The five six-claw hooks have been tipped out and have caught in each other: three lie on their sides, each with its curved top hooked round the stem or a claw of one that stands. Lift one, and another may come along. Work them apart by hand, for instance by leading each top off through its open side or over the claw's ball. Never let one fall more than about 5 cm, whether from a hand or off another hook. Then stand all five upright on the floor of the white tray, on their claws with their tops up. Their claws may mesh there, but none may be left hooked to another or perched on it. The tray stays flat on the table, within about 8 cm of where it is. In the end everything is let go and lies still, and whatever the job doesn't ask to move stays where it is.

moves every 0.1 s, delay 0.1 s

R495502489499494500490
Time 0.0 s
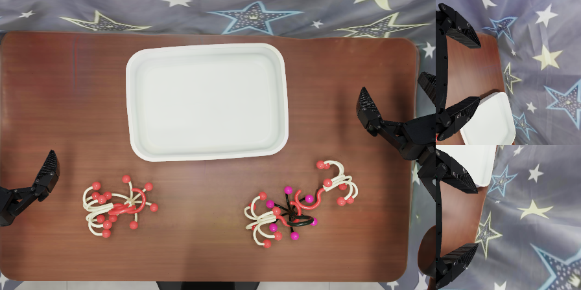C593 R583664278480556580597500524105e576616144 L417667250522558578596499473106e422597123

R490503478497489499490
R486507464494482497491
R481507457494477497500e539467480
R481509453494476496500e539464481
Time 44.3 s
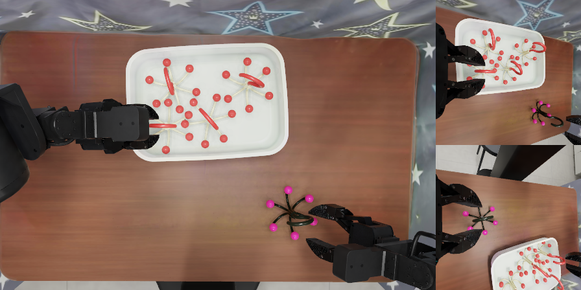C593 R552681203453588504508500600051e631555186 L470679254547588501504499400031e380581212

R494510501 L448479503501479500519
R494509502 L445489500500477500515
R494509502 L447493500501476500506
R495509502 L458496499500481501500
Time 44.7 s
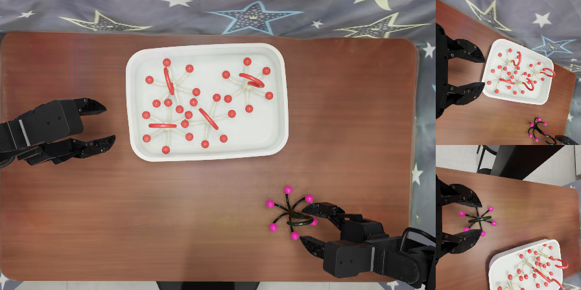C593 R549685203453588503507500600051e631562183 L449671256545588516534500406048e371568198

R494510502 L469498499499486501500
R494509502 L486498501500493500500
R494509502 L495499500
R497505502
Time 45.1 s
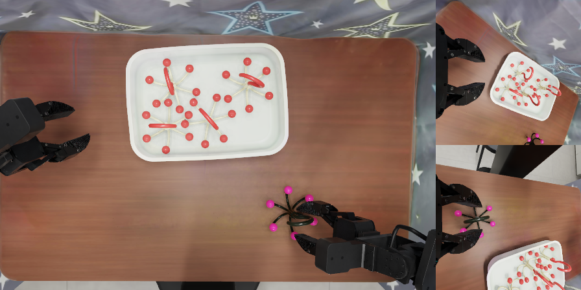C593 R547689203453588503507500600051e630567180 L438670255541588523549500413049e368562191

R499502502
R500500502
hold
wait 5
R499500500500500500460
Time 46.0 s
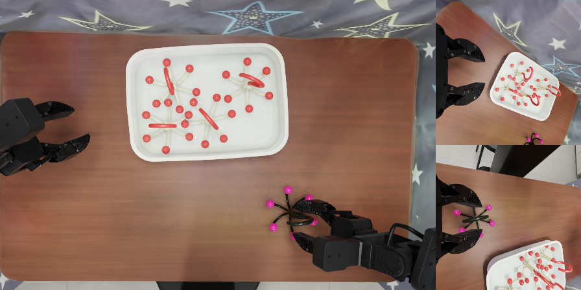C593 R547690203453588503507500600051e630569179 L438670255541588523550500413049e368562191

R499500500500500500460
R500500500500500500460
R500500500500500500477
R500500500500500500491
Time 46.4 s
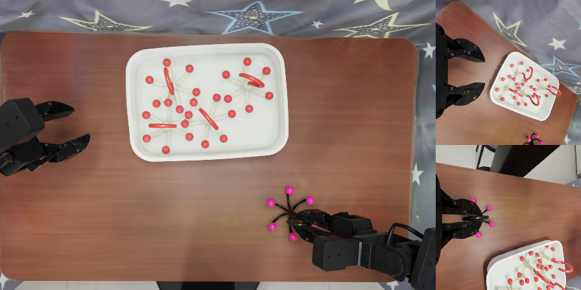C593 R547690203453588503507500600009e630569179 L438670255541588523550500413049e368562191

R500500500500500500494
R500500500500500500494
R499485501500500500494
R499470502
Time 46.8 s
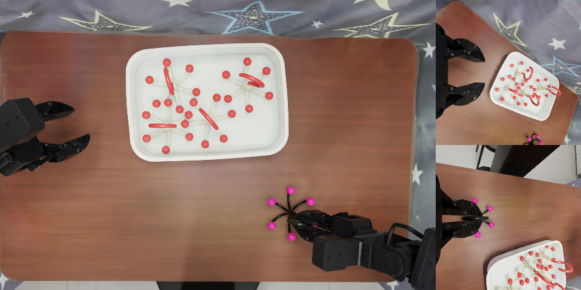C593 R547689203453588503508501600007e630568179 L438670255541588523550500413049e368562191

R493462518501503500494
R488462531501507500494
R480465548502510500494
R477470556502512500494
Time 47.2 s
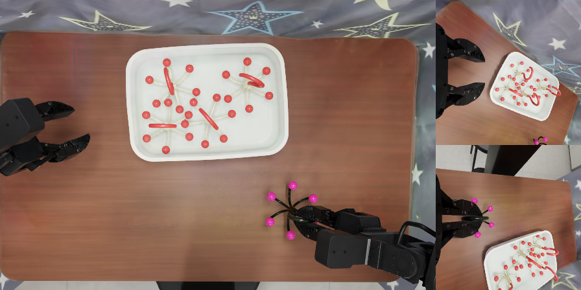C593 R544676211454589506516502599007e631562184 L438670255541588523550500413049e368562191

R470473562503513501494
R471475563503514501494
R469478564503514502494
R470481566503514501494e456578522
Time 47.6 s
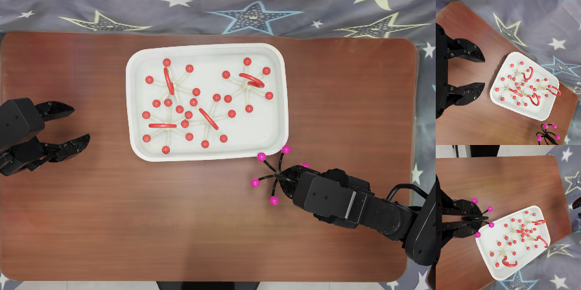C593 R534667232457589514534501594007e625581184 L438670255541588523550500413049e368562191

R474490557502513501494e455563527
R477495549502511502494
R487508531501507501494
R491516518500504501494
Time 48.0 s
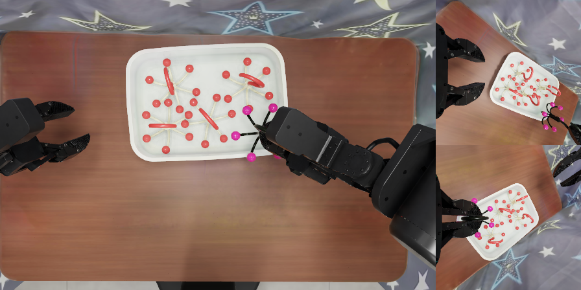C593 R525664253459588524549500587007e610604193 L438670255541588523550500413049e368562191

R497513506
R499504502
hold
hold
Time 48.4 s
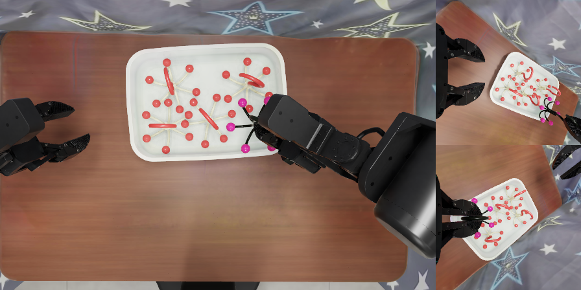C593 R524668256459588524551500586007e608606194 L438670255541588523550500413049e368562191

hold
R499512501
R498525502
R500533498
R500532496499499499494
R501528496
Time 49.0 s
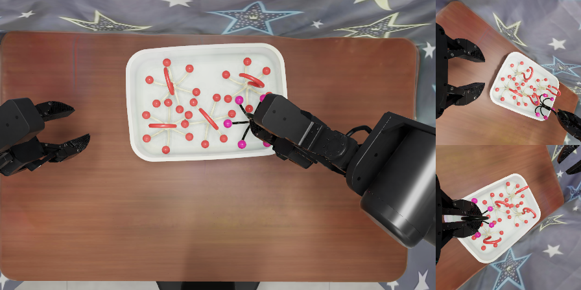C593 R523676258459588525552499586007e608606193 L438670255541588523550500413049e368562191

R501524496
R501520498
R501517498
R500513498
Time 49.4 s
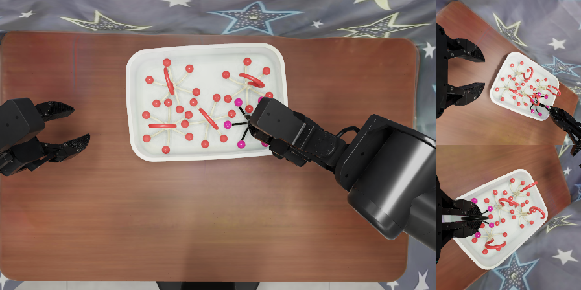C593 R523685257460588525551499586007e607607193 L438670255541588523550500413049e368562191

R499511498
R499507498
R499503497
hold
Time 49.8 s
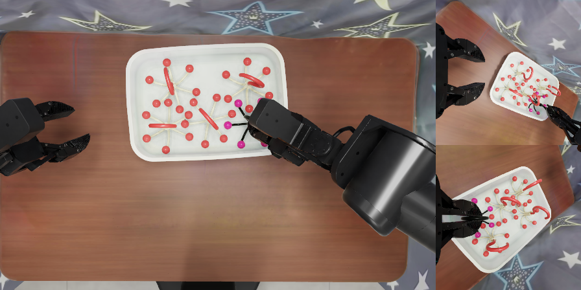C593 R524689257460588525551499586007e607607193 L438670255541588523550500413049e368562191

hold
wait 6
R500500500500500500526
R500500500500500500526
R500500500500500500522
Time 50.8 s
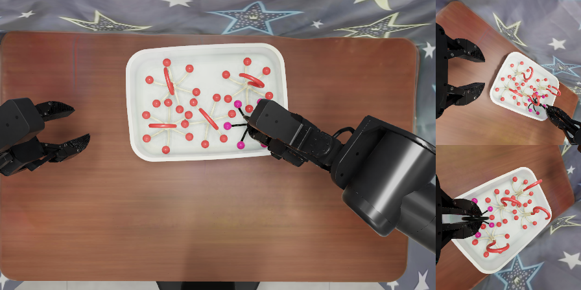C593 R523689257460588524551500586017e607607193 L438670255541588523550500413049e368562191

R500500500500500500508
hold
hold
hold
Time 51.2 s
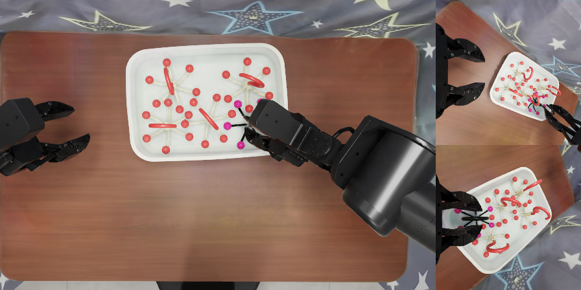C593 R523689257460588524551500586031e607607192 L438670255541588523550500413049e368562191

hold
R505489497
R510479494
R523469493
R531464492
R546469497501500499519
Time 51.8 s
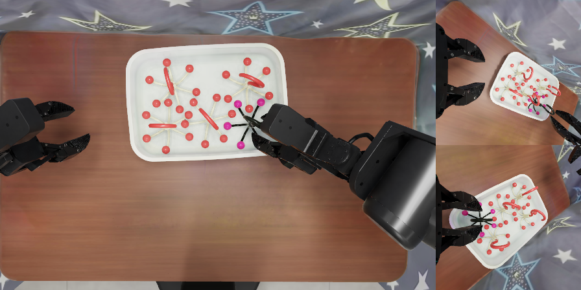C593 R528679253459588523551501586031e613601190 L438670255541588523550500413049e368562191

R556477501501500499519
R563487507500501498514
R563493509500501498505
R552498509
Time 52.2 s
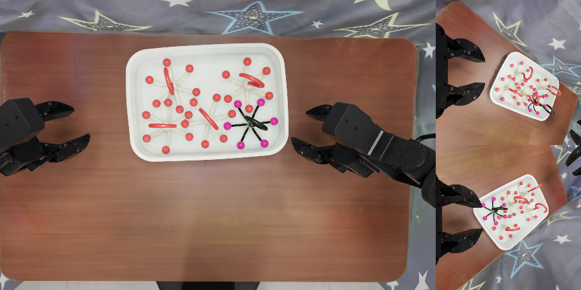C593 R548670254458587524550500586049e625582185 L438670255541588523550500413049e368562191

R539500505e509468499
R519500502e503486499
R509501501
R502501500
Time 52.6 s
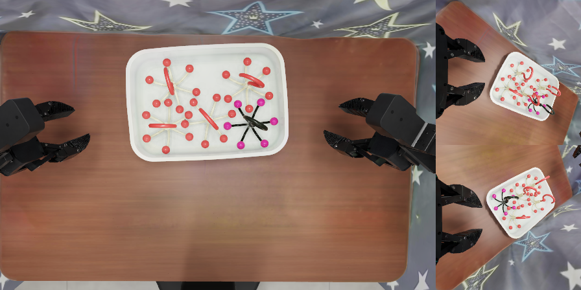C593 R560670256460588525551500586050e630569184 L438670255541588523550500413049e368562191

hold
hold
hold
hold
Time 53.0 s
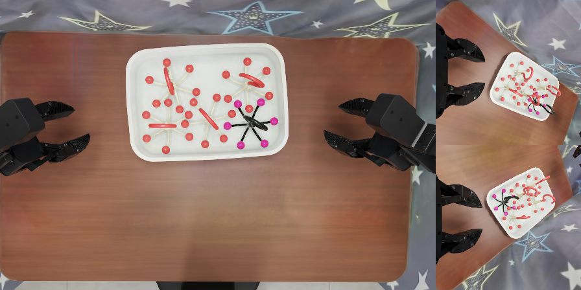C593 R560670256460588524551500586050e630569184 L438670255541588523550500413049e368562191

hold
hold
hold
hold
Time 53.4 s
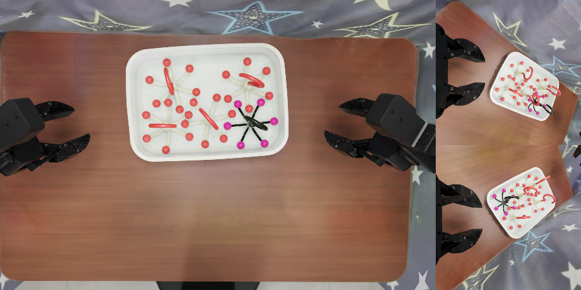C593 R561670256460588524551500586050e630569184 L438670255541588523550500413049e368562191

hold
hold
hold
hold
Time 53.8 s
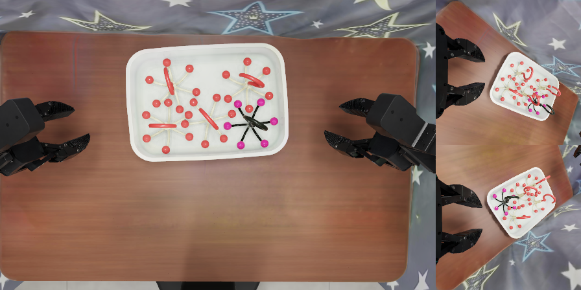C593 R561670256460588524551500586050e630569184 L438670255541588523550500413049e368562191

done
